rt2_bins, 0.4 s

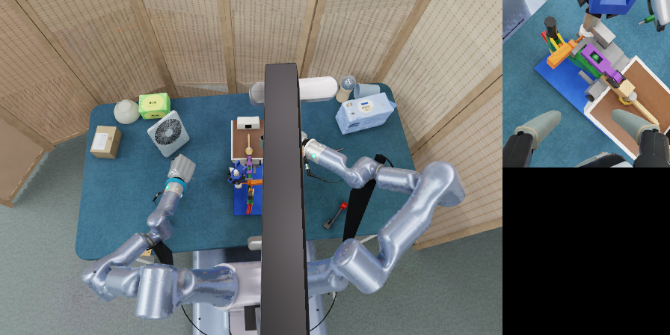R 394 -66 293, -15 43 -89, 75 63 18, 49, tips 3 65 133, 5 135 140, -7 87 84, -25 86 81, -44 91 80. L 419 262 89, 15 31 -94, 89 -46 -1, 13, tips -1 74 134, 1 113 141, 11 83 87, 29 84 82, 48 90 80. Camera -38 22 1253, 37 -2 -93, -8 -100 -1

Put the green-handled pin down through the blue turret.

0 140 98 98 113 92 114 112 128 128 128 128 128 128 128 128 128 128 128 128 128 128 128 120 119 170 150 114 92 255 128 128 128 128 128 128 128 128 128 128 128 128 128 128 128
